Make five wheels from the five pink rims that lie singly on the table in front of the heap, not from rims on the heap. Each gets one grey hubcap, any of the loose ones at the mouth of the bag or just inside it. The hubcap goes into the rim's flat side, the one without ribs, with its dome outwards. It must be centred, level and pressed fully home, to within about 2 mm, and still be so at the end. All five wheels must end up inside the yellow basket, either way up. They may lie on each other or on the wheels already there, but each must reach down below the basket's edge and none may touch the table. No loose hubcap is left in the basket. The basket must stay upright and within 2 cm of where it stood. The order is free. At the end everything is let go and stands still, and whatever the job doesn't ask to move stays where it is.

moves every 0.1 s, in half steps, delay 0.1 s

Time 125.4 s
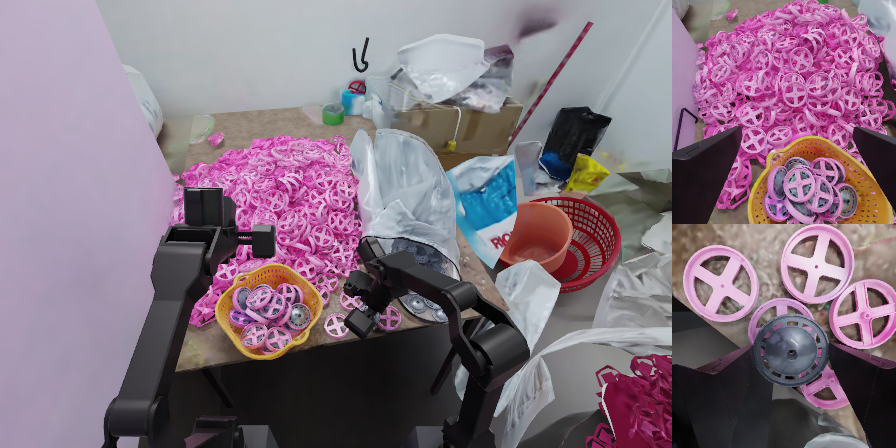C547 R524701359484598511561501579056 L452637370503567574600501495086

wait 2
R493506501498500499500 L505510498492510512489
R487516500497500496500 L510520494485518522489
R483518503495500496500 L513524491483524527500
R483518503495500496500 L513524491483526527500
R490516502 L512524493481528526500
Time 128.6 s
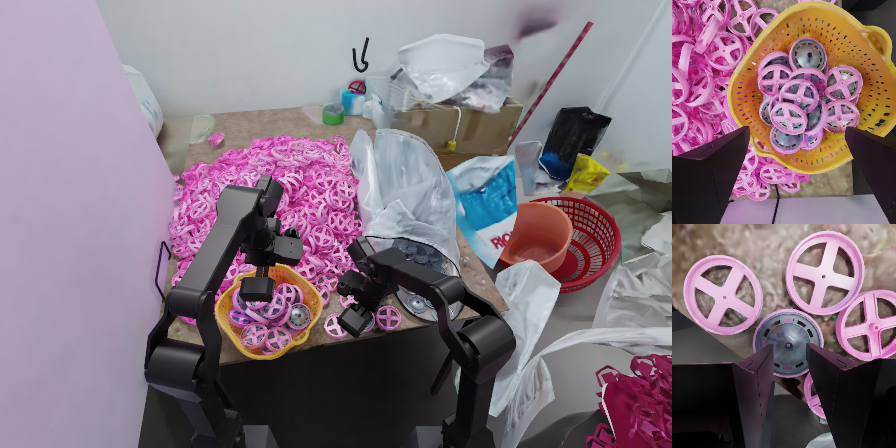C547 R522701360488599508561501579031 L464658361495599510495510401074

R558462521504474497532 L563462499510522498500
R520488505501490498510 L521488499503506499500
hold
hold
hold
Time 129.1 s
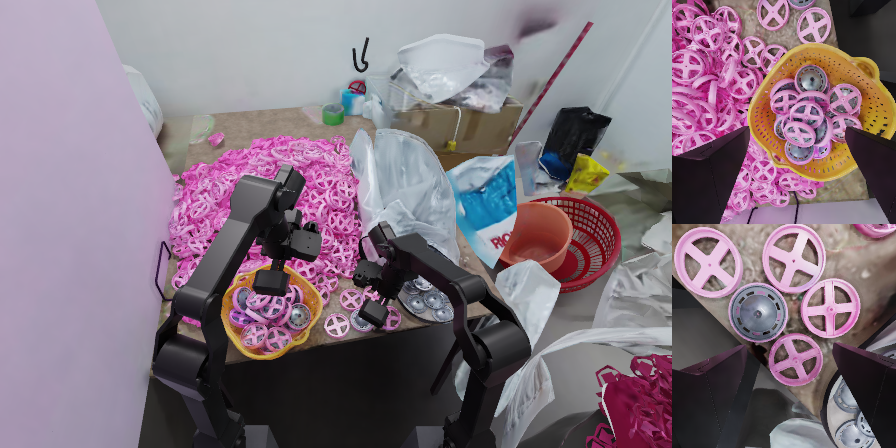C547 R531695363487599508549500587068 L474652361498599515485515402074

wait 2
R509502504
R531504519500498500500
R561506534500494500500
R587510544501492498500
R606514547501490498500
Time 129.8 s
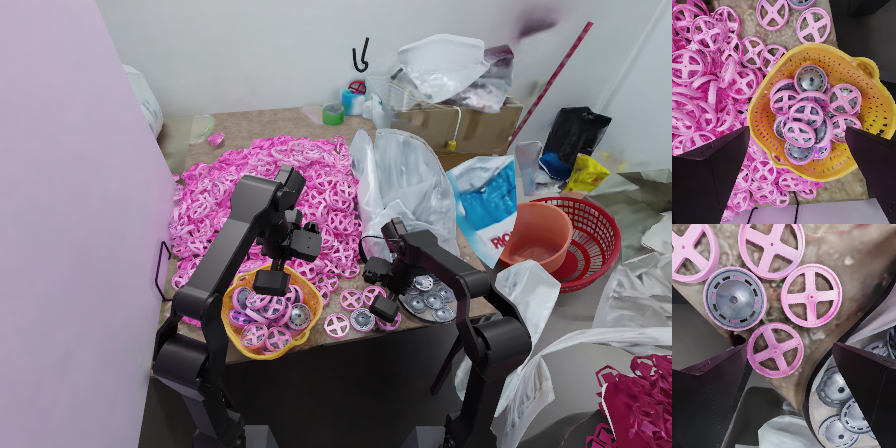C547 R539696367487599507547500588068 L474652361498599515485515402074

R621514545502490501500
R623514535502490501500
R615514524502490501500
R589510514502492501500
R556506507
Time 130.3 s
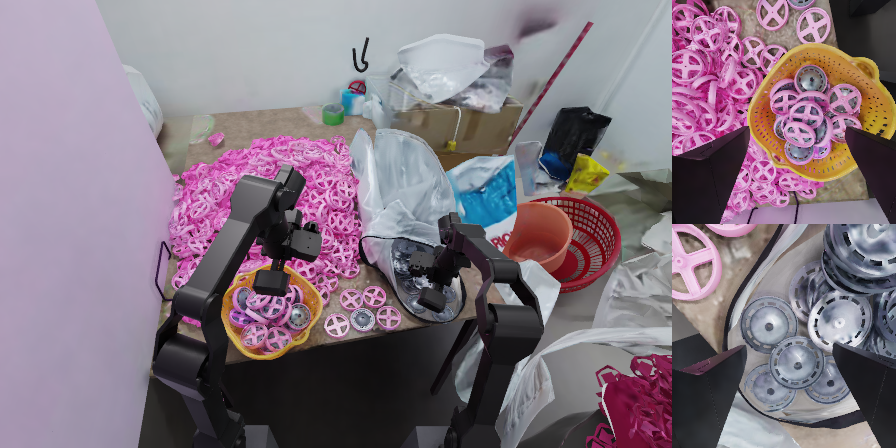C547 R568700375485599507540500592068 L474652361498599515485514402074

R521502501
hold
hold
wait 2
L522516510497504496500
L576560527492516489500
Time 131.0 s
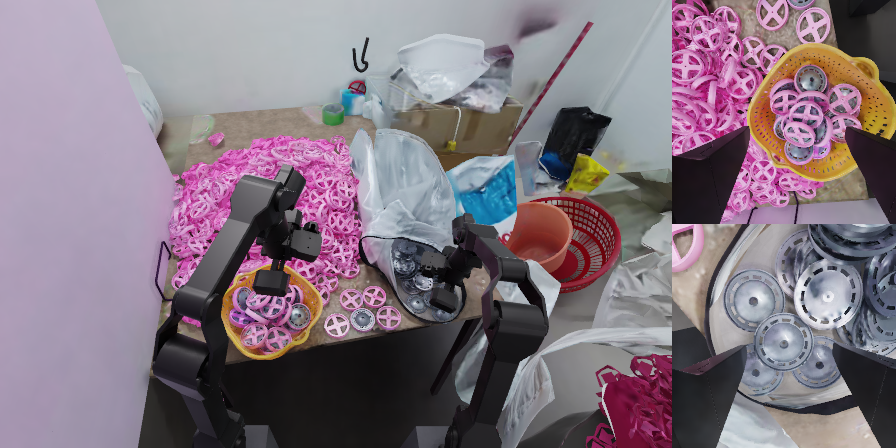C547 R572701376484598507539499592068 L474652361498599515485514402074

L644616533483528481500
L689662518474534476500
L693676486469534476500
L662658463472530480500
L602606463482520487500
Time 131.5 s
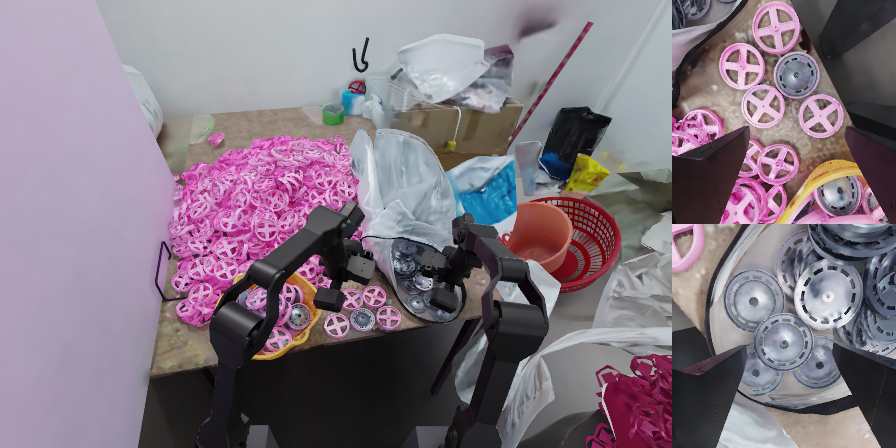C547 R572700376484598507539499592068 L511686364515599494463500407074

L541544484494508495500
L509508500
hold
hold
hold
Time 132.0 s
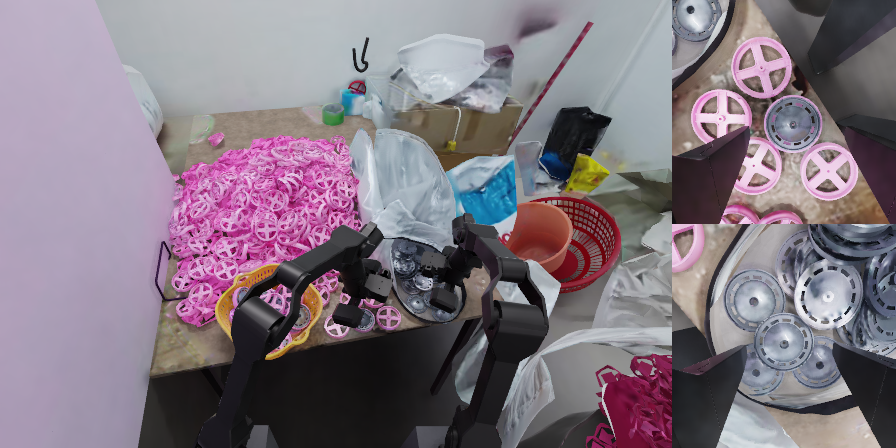C547 R572700376484598507539499592068 L520695360519598488457497410074

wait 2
R500506500 L500510500
R498512499 L500524500
R496514498496500498500 L500530500
R499514497 L500532500
R501514498 L501532498
R499516497496500500500 L501530498
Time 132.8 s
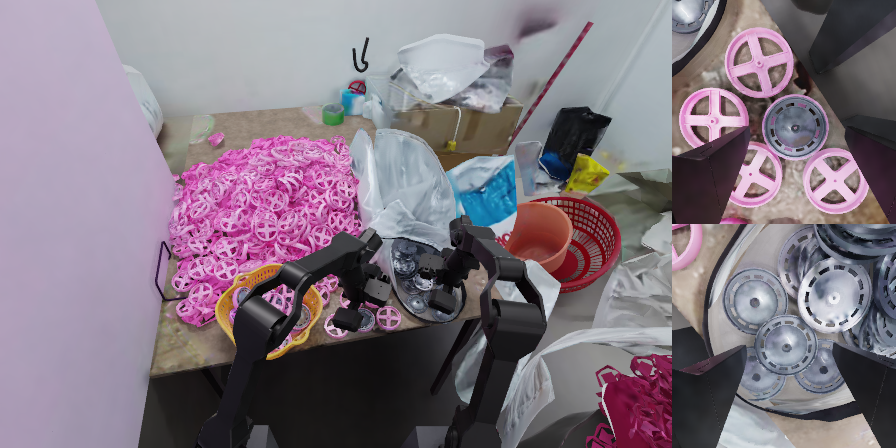C547 R572703376485599506539500592068 L521701361519598488457498410074

R499516497 L500532500499500502500
R499514497 L502528501
R499514497 L500522500
R500516500 L500516500
R500514500 L498514499
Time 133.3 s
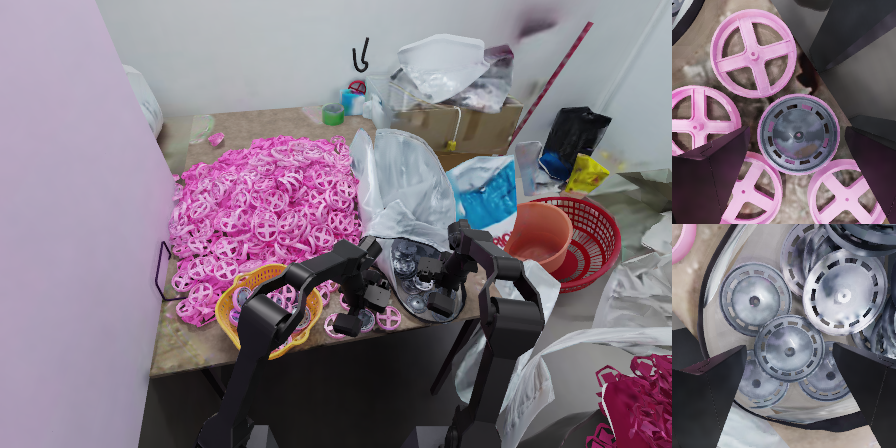C547 R572706375484599505539502592068 L521707361518598488457497410074

R500512500 L498512499
R501508498 L500508500
R499506497 L501504498
R501502498498500499484 L498502499499500502484
R500502500498500499484 L500502500499500502484
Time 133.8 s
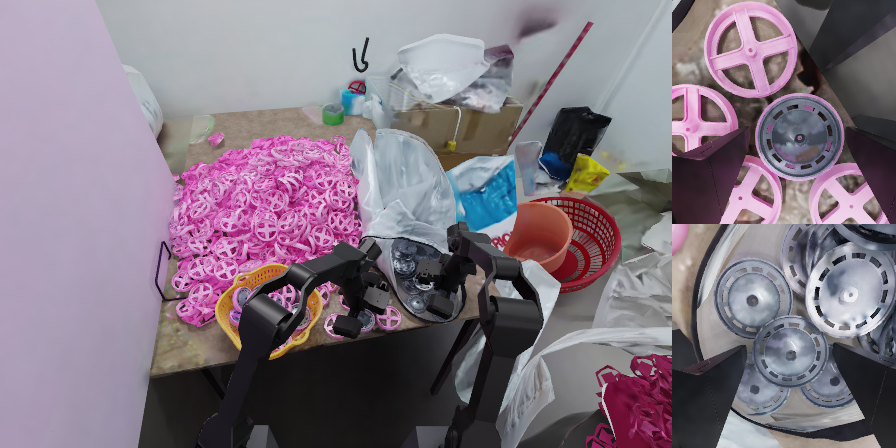C547 R572708375484599504539502592063 L521709361518598488457497410070

R502500501500500500494 L500500500500500500493
hold
hold
hold
R500500500500500500506 L499502497499500502506
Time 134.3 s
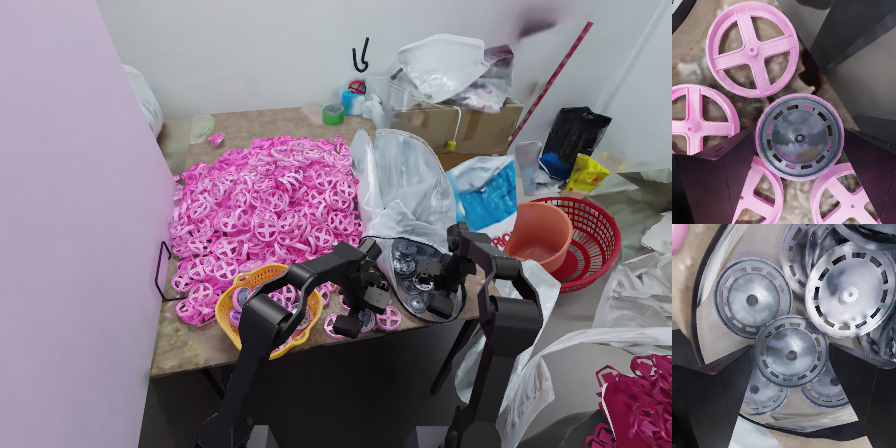C547 R572708375485599504539502592056 L521709361518598489457497410062

hold
R503494495
R505486489
R502464492 L500468500
R499446497 L500434500
R456436503502500505500 L470410492502484501500
R417434502506500512500 L441406485502468501500
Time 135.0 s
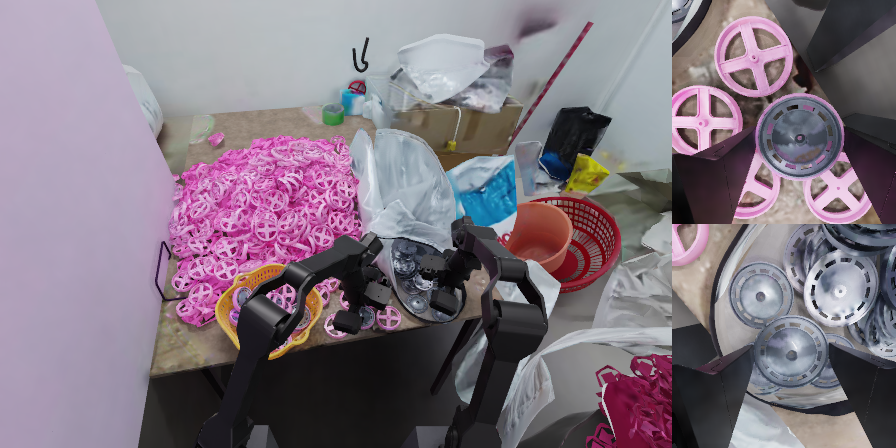C547 R572700374484599504539502592056 L520701360517598488458496409062

R395436501505500509500 L425408480502458501500
R396436499 L426406478500460500500
R398434500 L418416476501460498500
R396434499 L411424473501460498500
R398434500 L405432472501460498500
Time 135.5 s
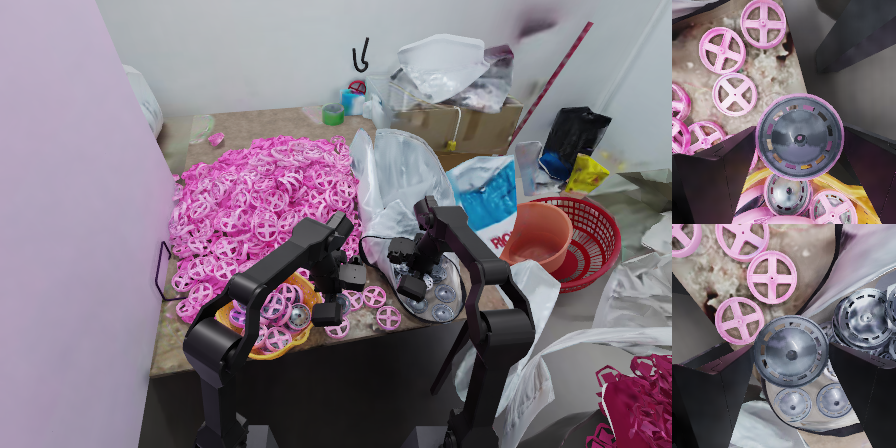C547 R547684374481598506539502592056 L501679354519598495491497400062

R398436500 L403434471501460498500
R439462502 L443460484503476499500
R480488499 L482484496503492499500
R504502502
hold
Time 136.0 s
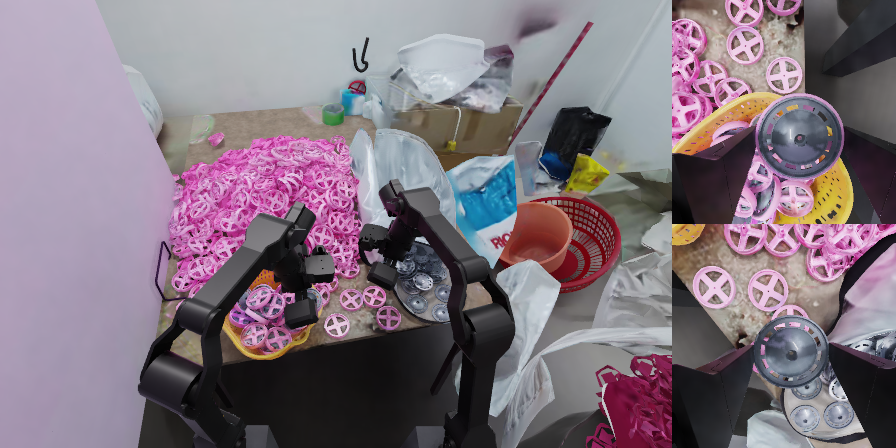C547 R532675374481598506539502592056 L487669350520598500513497401062

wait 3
R480518504
R438560504
R405594499
R417582493
R462540495
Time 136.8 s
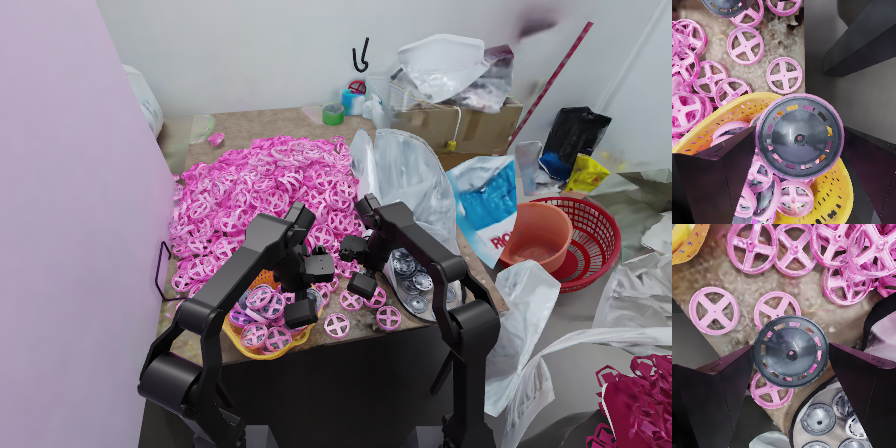C547 R519687374482598506539501592056 L487669350520598500513498401062

R495508502
hold
hold
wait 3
R500526500
R500572500
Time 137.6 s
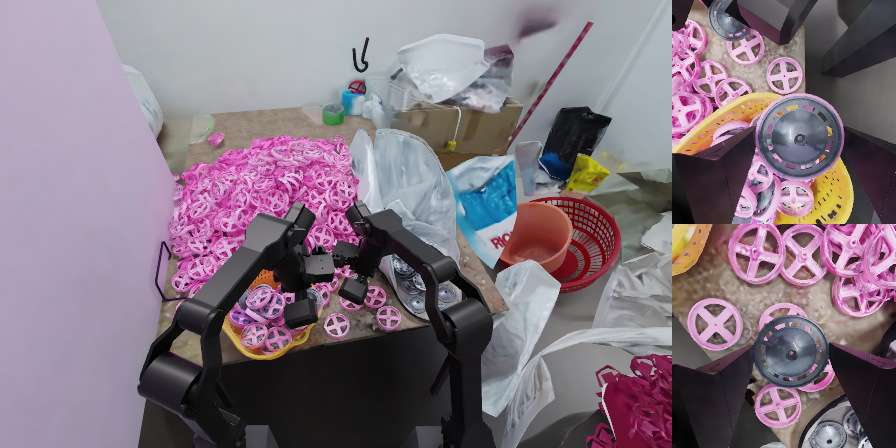C547 R517691374482598506539501592056 L487669350520598500513498401062

R499586497
R501552498
R500512500
hold
hold
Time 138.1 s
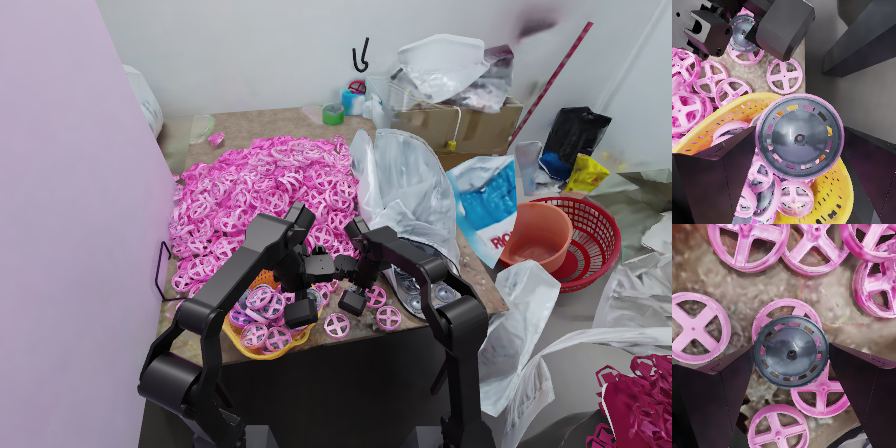C547 R517702374482598506539501592056 L487669350520598500513498401062

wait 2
R497502501 L492510498500492500500
R493508501 L485518495498484499500
R492506503 L483518494498482499500
R490508502 L482518496500490500500
R489510504 L480518495
R492510503 L483518494
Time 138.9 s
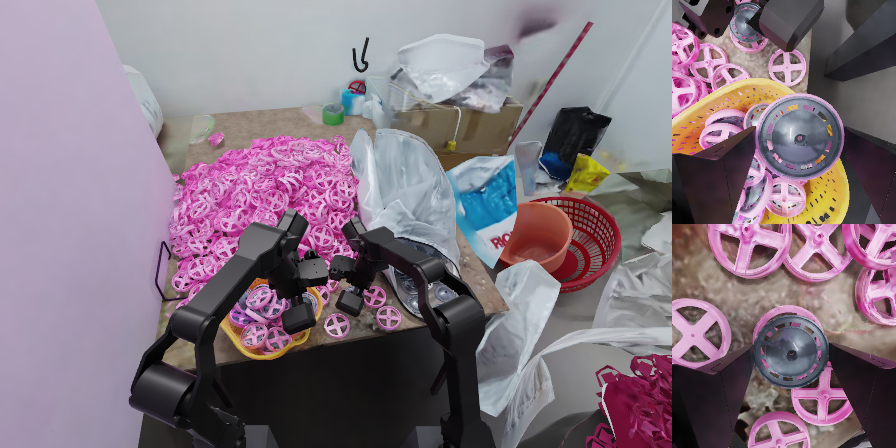C547 R515704374482598506539501592056 L484673348521598502522497402062

R496510503 L482518496
R499510502 L480520495
R500510500 L482518496
R501508498 L483518494
R500502500 L481520493
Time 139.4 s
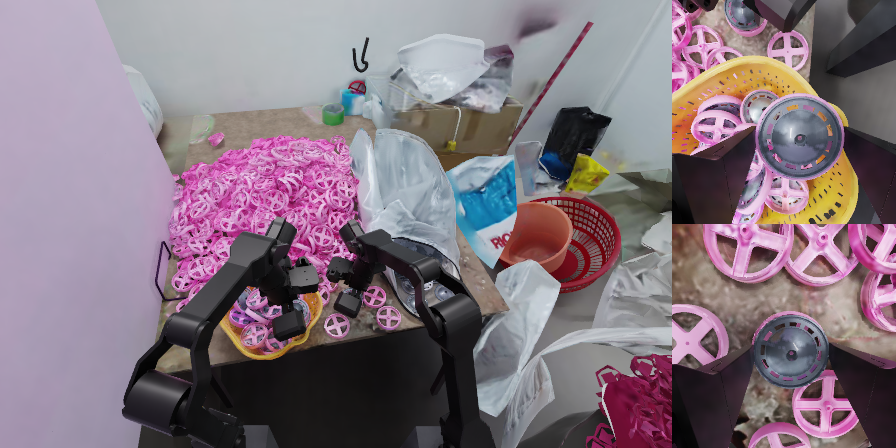C547 R514706374482598506539501592056 L479677347521598502522497402062

L485518495
R500500500500500500514 L484516497
R500502500500500500508 L480518495
L482518496
R500490500500500500495 L483518494
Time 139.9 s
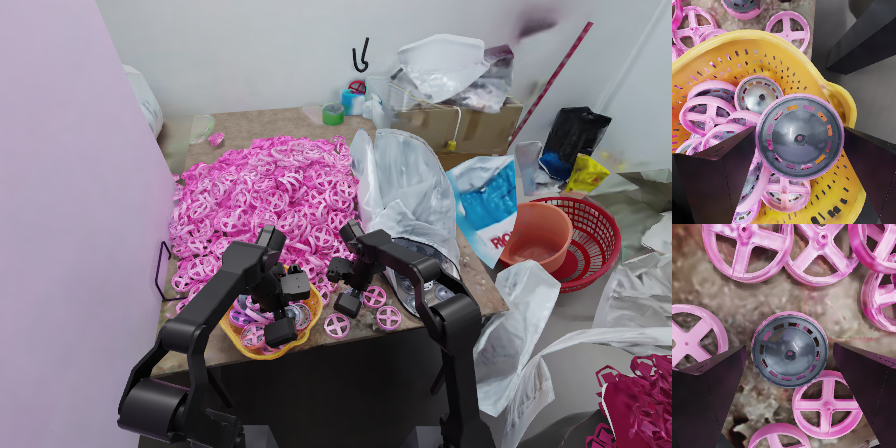C547 R514706374482598506539501592065 L475681346521598502522497402062

R501476498 L481520493
R501476498 L483518494
R500486500500500500460 L484518497
R499496502500500500460 L482520496
R499498502500500500462 L485520495
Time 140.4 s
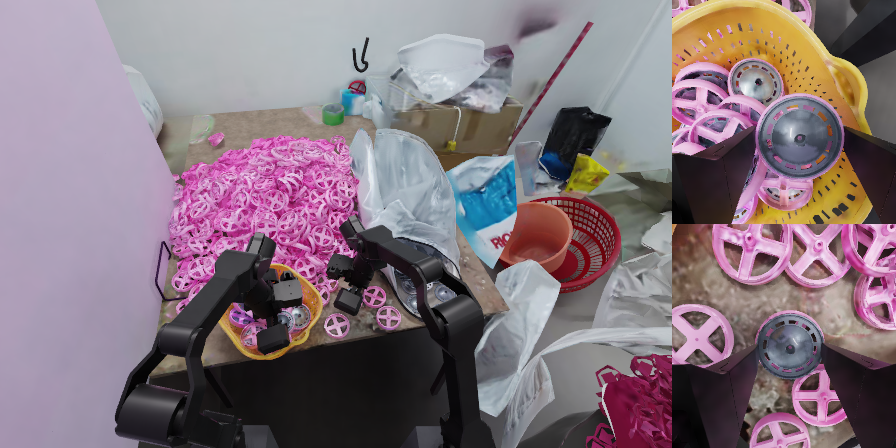C547 R514702374482598506539501592038 L470686344521598502522497402062

R499500502500500500483 L493522497
R500500500500500500505 L498526499
R500502500 L500524500
L500518500
L500514500
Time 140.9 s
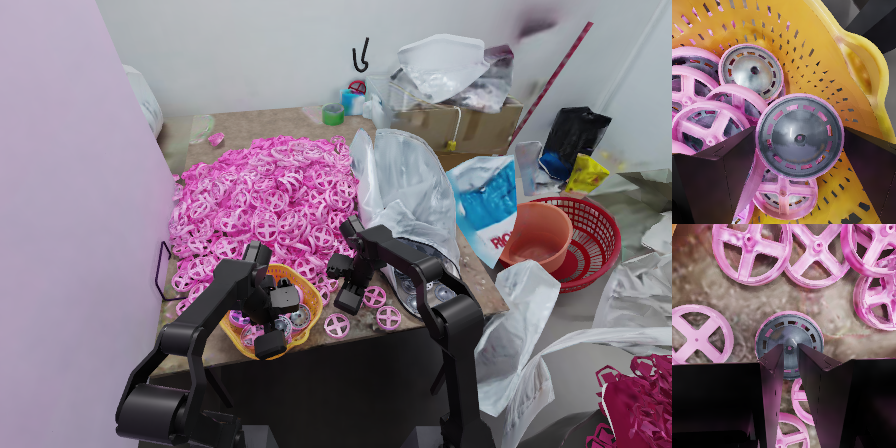C547 R514702374482598506539501592011 L469691344521598502522498402062

R500512500 L500510500
R499524502 L500504500
R500520500
R500514500 L501502498500500500514
R501516498 L500500500500500500512
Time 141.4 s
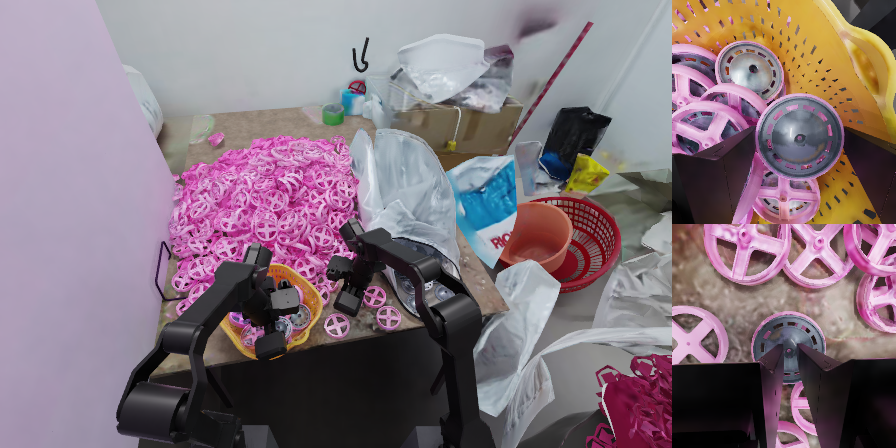C547 R514705375482598507539501592011 L469693344521598502522498402064

R501514498 L500500500500500500507
R501508498
R501478498498500499513 L500466500500500500506
R501452498498500499513 L500432500
R511416501500516500540 L511422510497500516500
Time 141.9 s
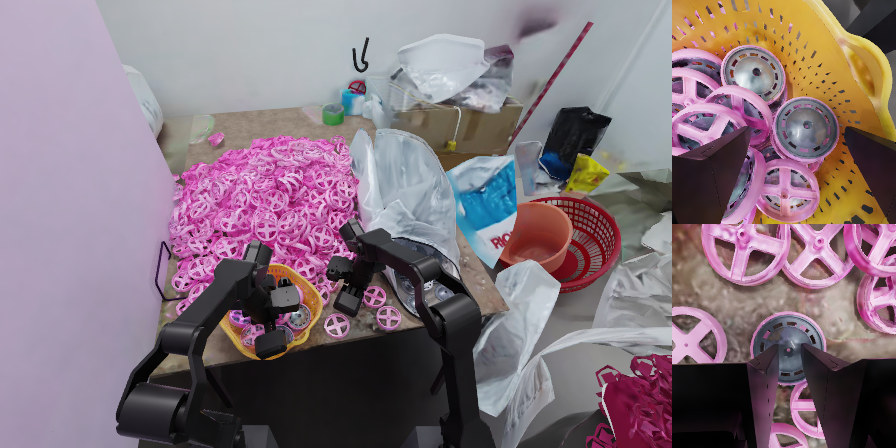C547 R514704375482598506539501592022 L469689344521598502522498402074

R524392496498532499540 L520434514490498531500
R554398493499542497531 L514438513491498538500
R578416491499542497509 L501438503492498536500
R595434488498540499500 L496438498494500522500
R600436486500540500500 L498438499497500507500
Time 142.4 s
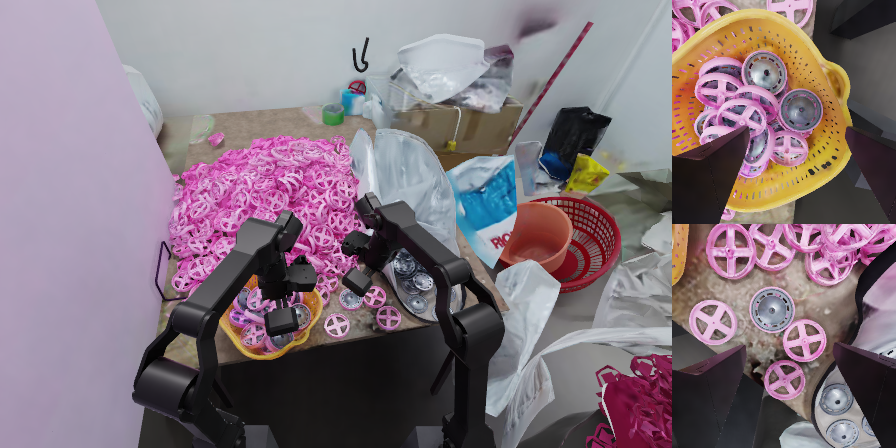C547 R525681374486599510563501578068 L471671346497600496522497402075

R603438485500542500500 L500438500505500498500
R603436485502542501500 L499438502511500496500
R562462492502524501500 L499462502508500497500
R521486497500508500500 L500486500
hold
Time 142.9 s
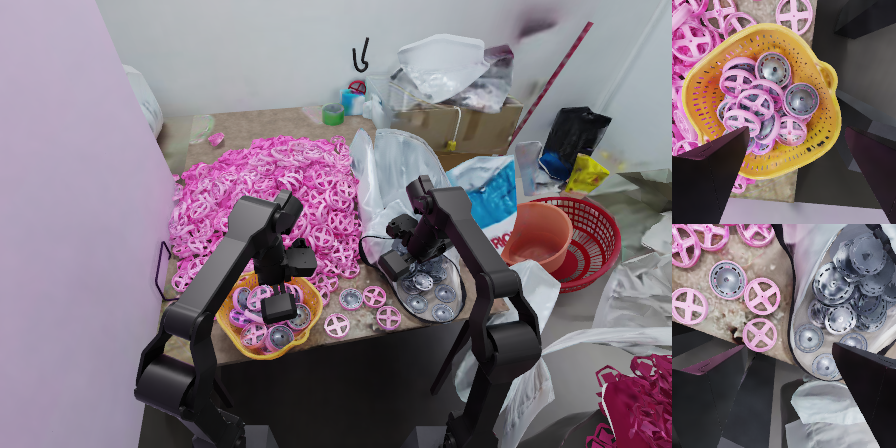C547 R545668372490598514583500556067 L471658346497600500522500403075

hold
hold
hold
R505510503
R525530508500504500500
R552556512500510500500
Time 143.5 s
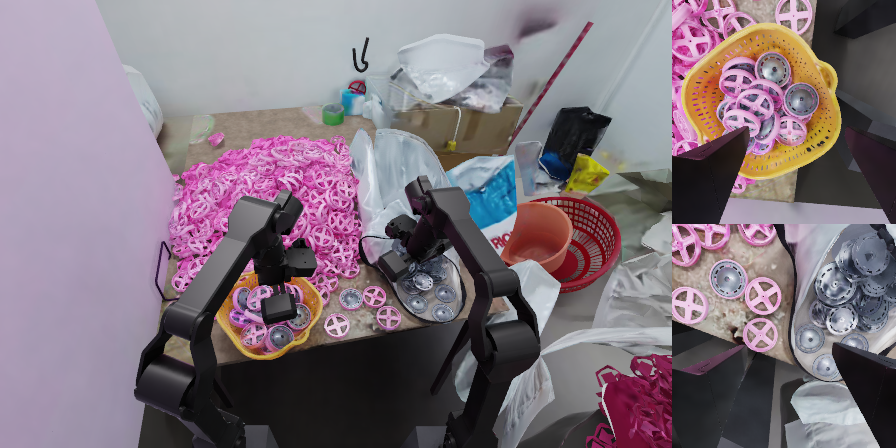C547 R546669372490599514583501556067 L471659346497600500522500403075

R573580509500514500500
R588594502502518501500
R591600490502518501500
R590598479502518501500
R576586470500516500500
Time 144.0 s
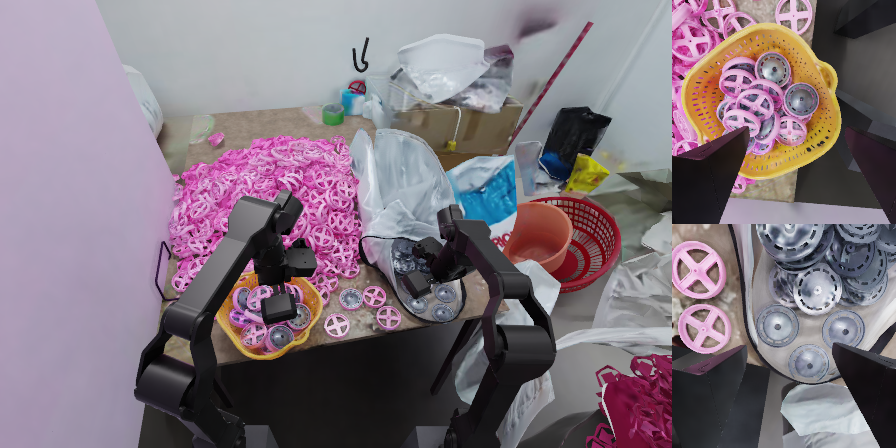C547 R565690372491598516590501544067 L471659346497600500522500403075

R559568470500512500500
R533542478500508500500
R513516491
hold
hold
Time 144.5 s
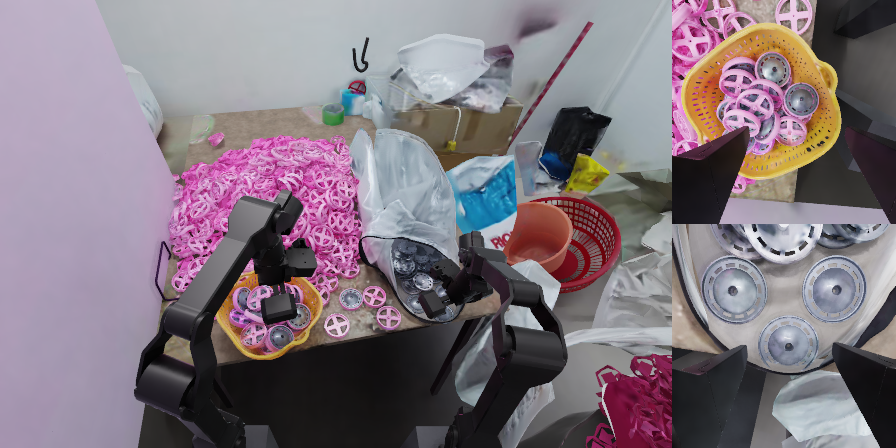C547 R575702367493598517593501538067 L471659346497600500522500403075

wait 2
L505504507
L520514527
L544530552
L566548571497500501500
L585566581
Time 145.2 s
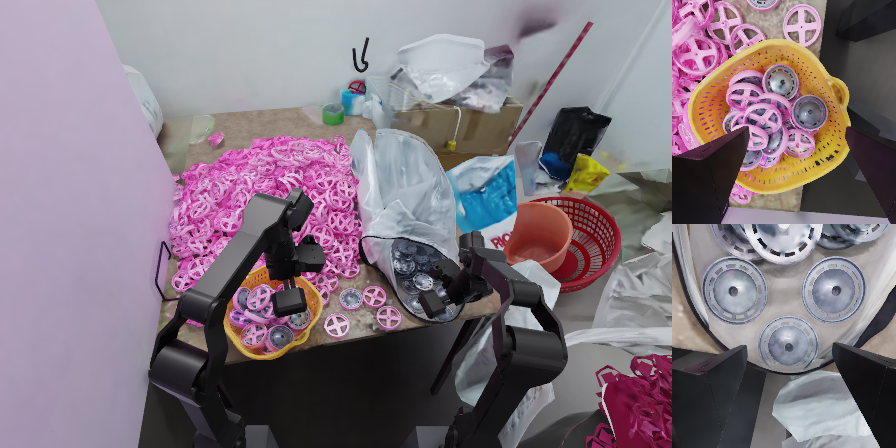C547 R575702367492598517593501538067 L477663353497600499522500402075

L598586583497498501500
L605600577497498501500
L604608565496500503500
L600610550
L586602534497500501500
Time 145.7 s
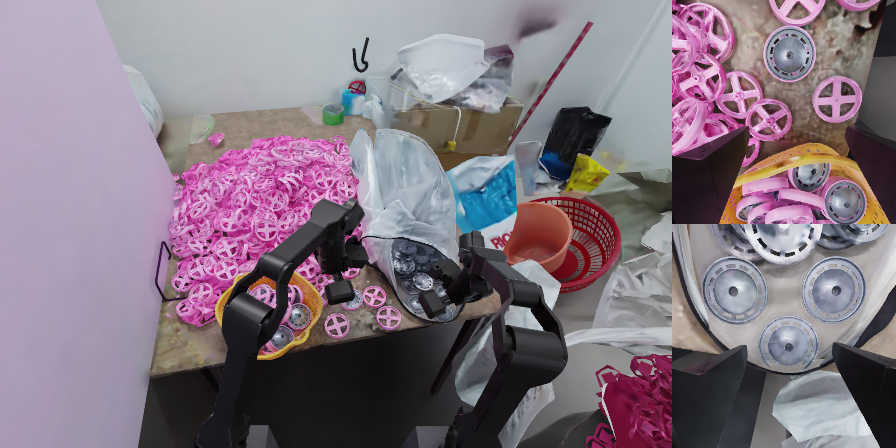C547 R575702367492598517593501538067 L502687371495600496522497403075

L566582520
L540550510
L517520506
L504504502
hold
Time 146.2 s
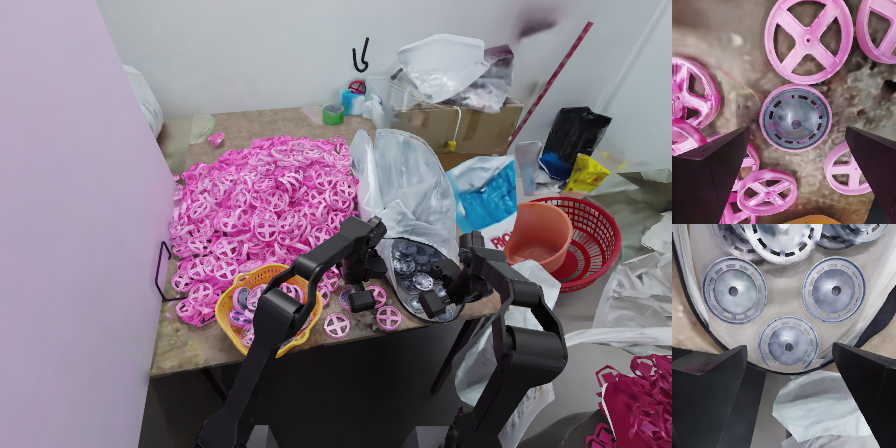C547 R575702367492598517593501538067 L513702375494600495522496403075

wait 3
R500512500 L502508501
R501522498503500499500 L502520501
R502530496 L502526501
R504526497501500498500 L500524500
R502520501 L500516500
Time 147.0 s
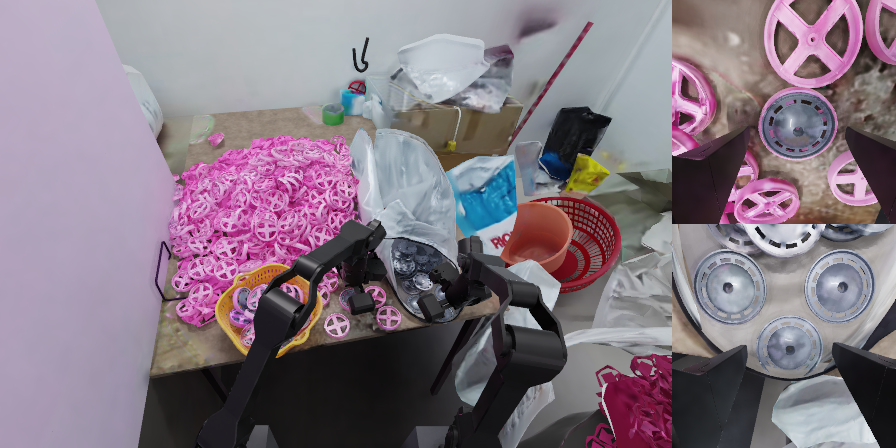C547 R575706366493598518593500537067 L513705375494600495522496403075

R501518498 L499516502
R501516498 L500516500
R502512501 L500512500
R500508500 L500508500
R499506497
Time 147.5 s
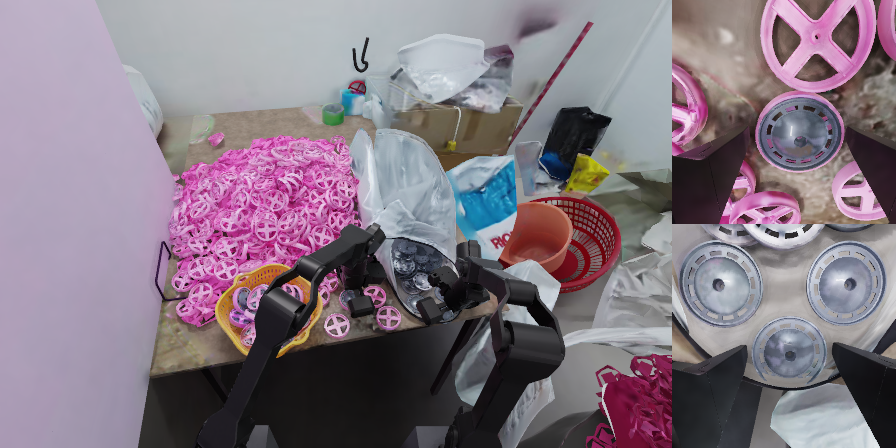C547 R575709367493598519593499537067 L513708375494600495522496403075

R499502497498500499484 L500500500499500502483
R499504497498500499484 L498502499499500502483
R500502500500500500495 L498502499499500502493
L500502500500500500495
L500500500500500500495
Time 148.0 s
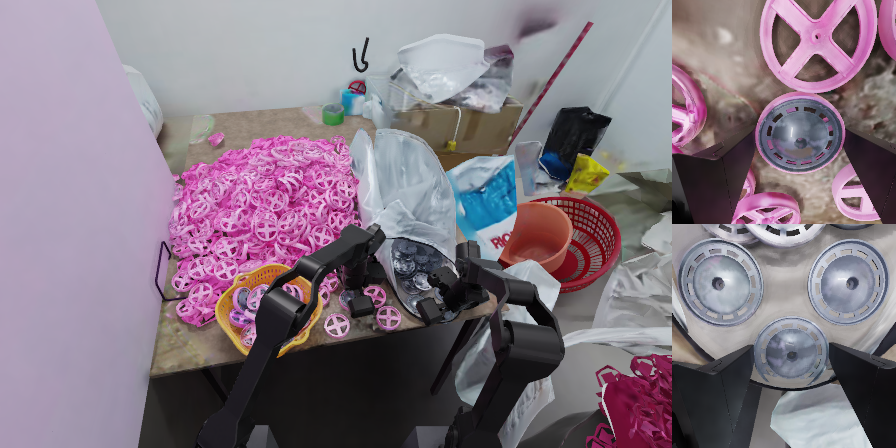C547 R575709366493598518593499537056 L513708375494600494522496403063

L500502500500500500495
R501500498500500500506 L500500500500500500505
hold
R500476500 L500476500
R500452500 L500450500
R460434496501484498500 L478418490502484501500
R419434488499468497500 L456400477502466501500
R397434484498458499500 L444398469501458498500
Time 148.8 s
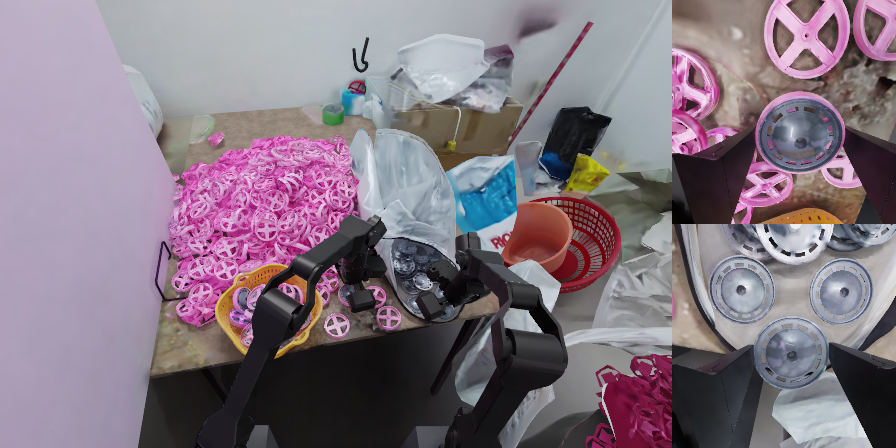C547 R570701366493598517590499543056 L511698373494600494529496404063

R400434483496458498500 L442400468501458498500
R399434485498458499500 L430414460500458500500
R398434486500460500500 L417428451500458500500
R399434485500460500500 L412436449500458500500
R399432485500460500500 L412436449501460498500
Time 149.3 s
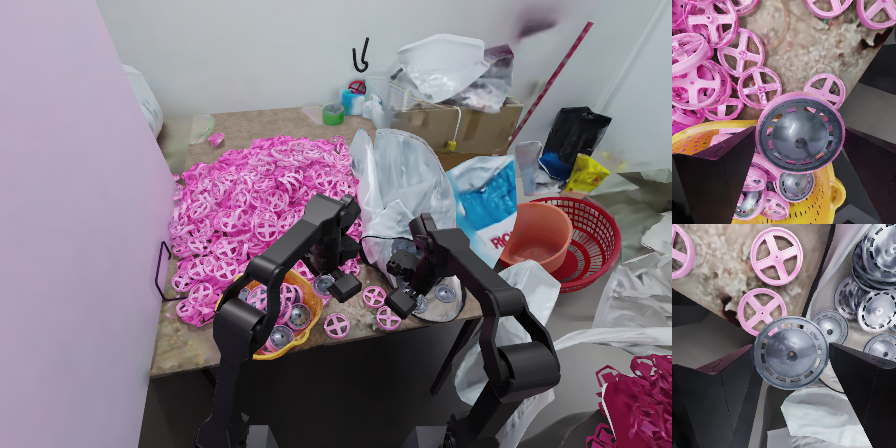C547 R546685362488599512569499572056 L494675363496600493562497421063

R440460491499476502500 L447460468501476498500
R482486496499492502500 L486486489500492500500
hold
hold
hold
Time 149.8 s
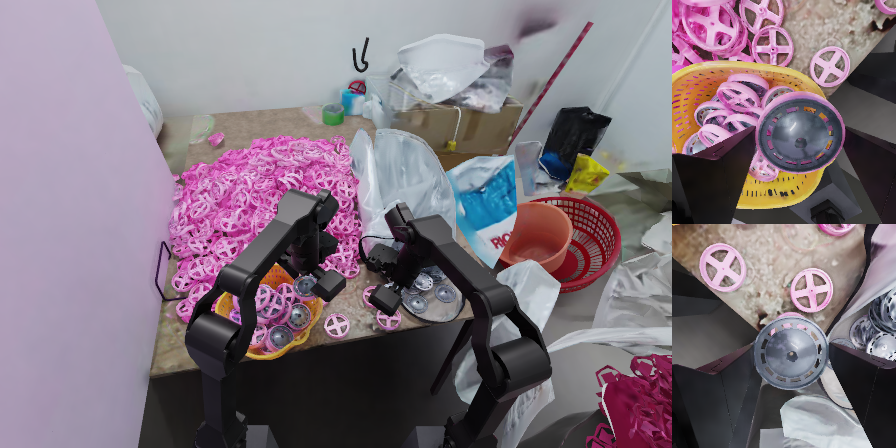C547 R536678360486599510558500581056 L486669358497600492572497431063

hold
L492500498
L472506493501496498500
L448518484500490500500
L426528473500486500500
L416538462500484500500
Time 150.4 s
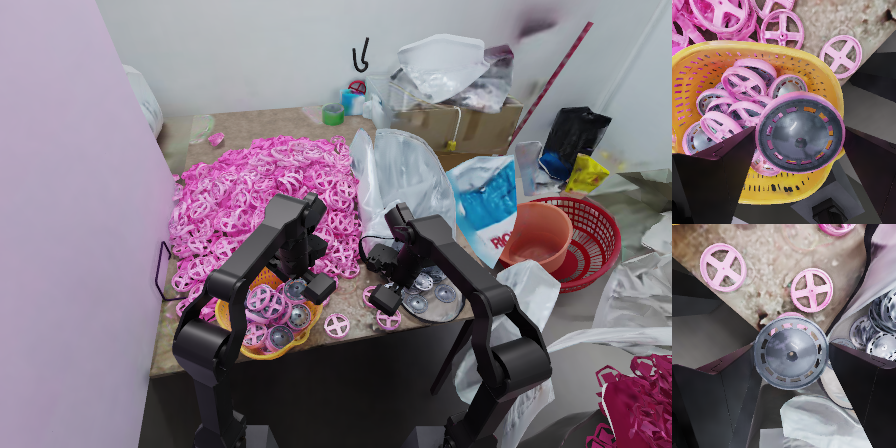C547 R536678360486599510558500581056 L479671355497600492575497434063

L414544452500484500500
L420548448500484500500
L434544448500486500500
L450538456500488500500
L472524471500492500500
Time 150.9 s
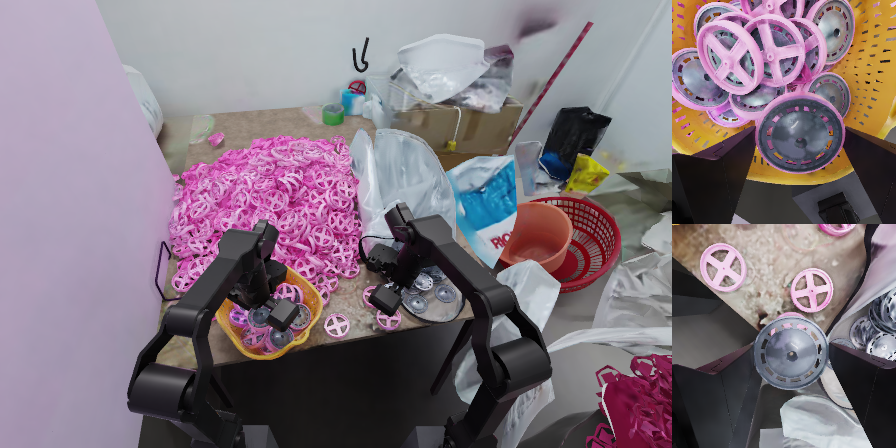C547 R536678360486599510558500582056 L460681343499600492584497445063

L490510489
hold
hold
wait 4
R481514502500494500500
R437548505502480501500
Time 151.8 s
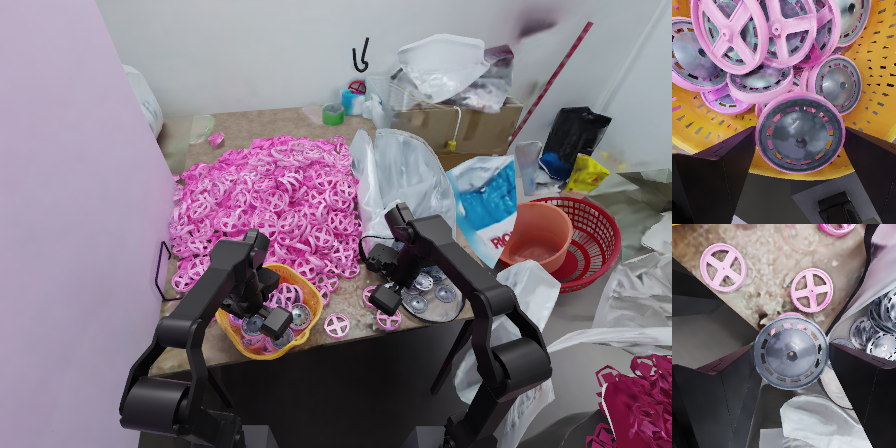C547 R535678360486598510558500582056 L458683341499600492585497447063

R388590497502462501500
R363612481502454501500
R370604466501456503500
R415572470499470502500
R465532485500488500500
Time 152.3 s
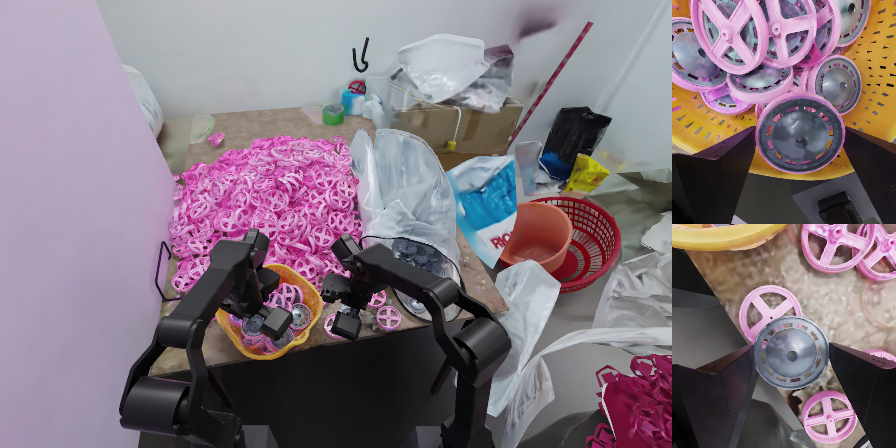C547 R510699356482598506530500596056 L458683341499600492585497447063

R493508497
hold
hold
hold
hold
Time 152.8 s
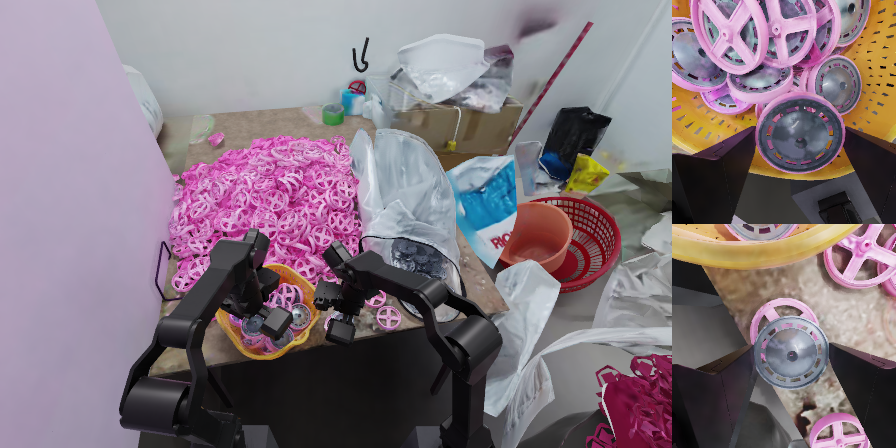C547 R507702355482598505526500596056 L458683341499600492585497447063

hold
R493504501501500503500 L500502500
R489510499 L500506500
R486512502503500504500 L498508499
R484514501 L500508500
R491516500 L500508500
R497518501 L500508500
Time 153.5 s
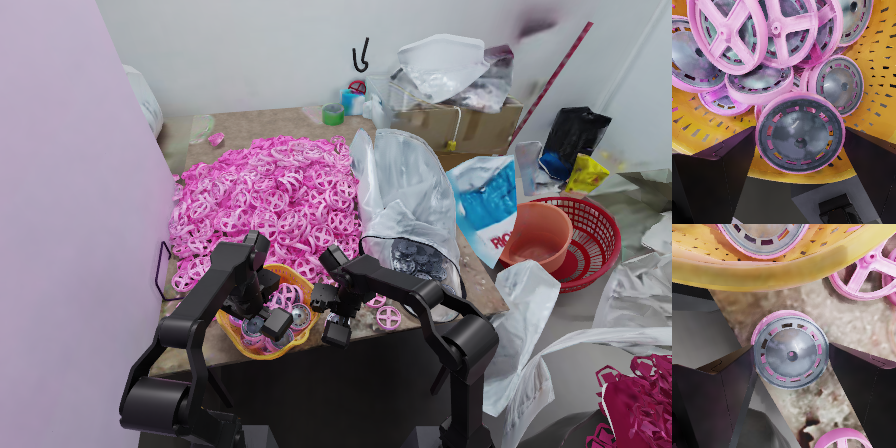C547 R504704355480598507526499597056 L458684341499600493585497447063

R500512500 L500508500
R501504498 L500510500
R500500500501500503514 L500510500
R500500500501500503508 L500508500
R500488500 L500508500
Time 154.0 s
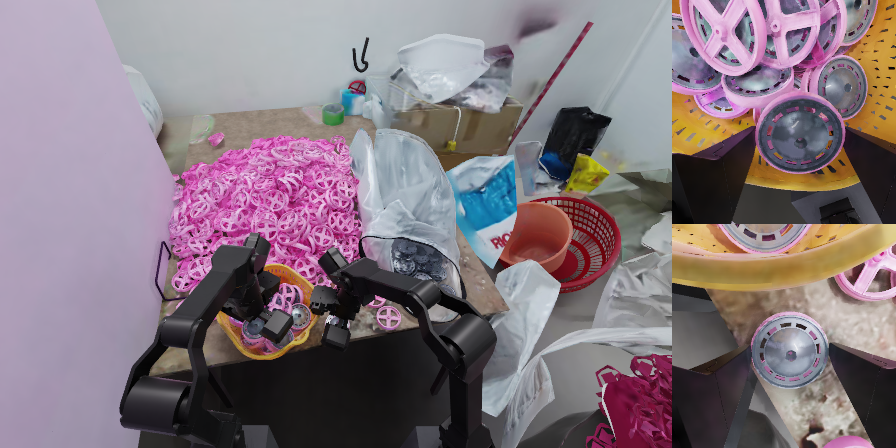C547 R504706355479598507526499597065 L458686341499600493585497447063

R500474500500500500495 L500508500
R500476500 L500508500
R500488500500500500460 L500506500
R502498501500500500460 L500508500
R502500501500500500463 L500510500
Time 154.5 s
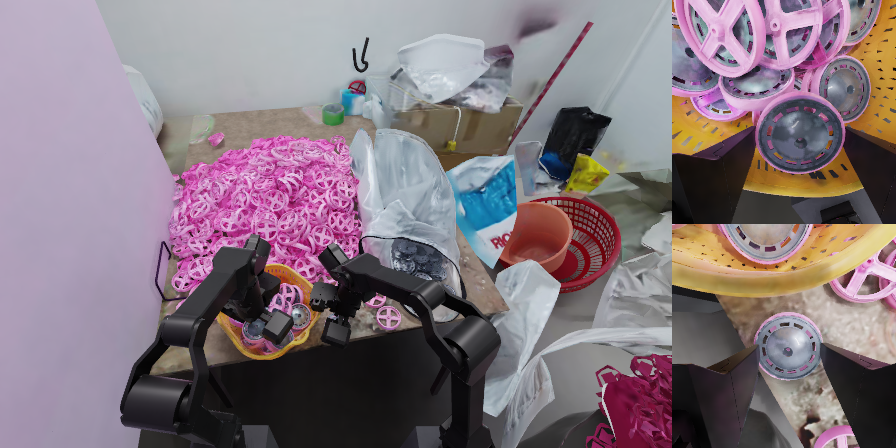C547 R504703355479598507526499596037 L458688341499600493585497447063

R499500502500500500484 L501510498
R499500502500500500505 L498510499
L500512500
R502512501 L500508500
R499524502 L500504500
